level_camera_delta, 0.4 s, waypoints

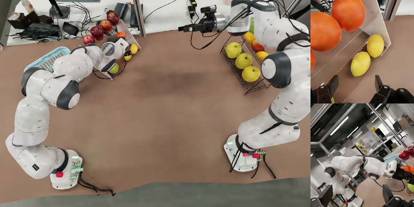R 122 712 732, -98 -3 -22, -18 66 73, 89. L -247 1038 834, 4 83 56, 100 -8 4, 73. Camera 1158, -2 92 40, 100 2 0

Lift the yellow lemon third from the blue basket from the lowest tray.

R500500500500500500499 L510527531508499500499
